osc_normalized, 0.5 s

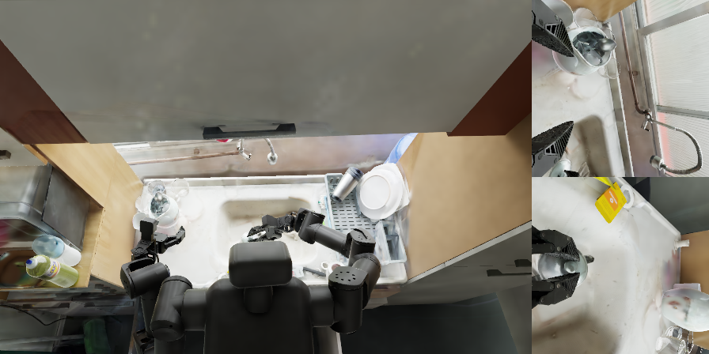R 365 37 122, -7 78 -63, 100 8 0, 20. L 369 343 349, 78 -19 -60, -23 -97 1, 95. Camera -101 -3 1561, 48 -3 -88, -3 -100 1

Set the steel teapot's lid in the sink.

[-0.119, 0.151, 0.366, -0.006, 0.008, -0.047, 0.84, 0.000, 0.000, 0.000, 0.000, 0.000, 0.000, -1.00]
